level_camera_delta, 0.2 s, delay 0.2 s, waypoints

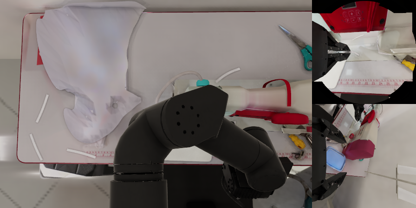R 635 646 -43, -31 59 74, 93 2 37, 108. L 205 791 -11, 0 82 57, -7 56 -82, 9. Camera 850, -3 100 7, 100 3 0

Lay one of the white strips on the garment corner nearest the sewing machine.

L501512499499500499491
